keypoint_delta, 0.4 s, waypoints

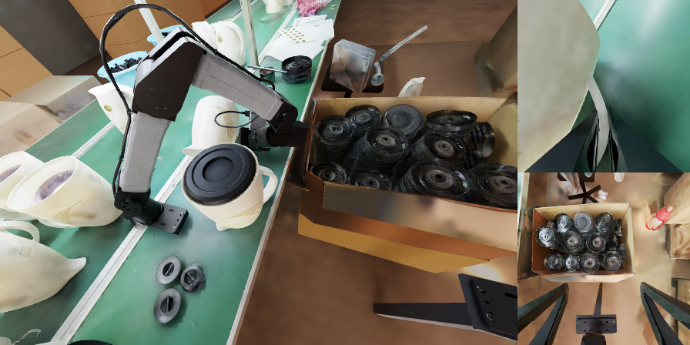R 516 119 224, 14 88 46, 95 1 -30, 98. L -121 417 450, -58 57 57, 80 52 29, 15. Camera 441, -13 79 59, 99 17 0

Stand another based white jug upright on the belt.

R500500500 L473415533496494500519512508
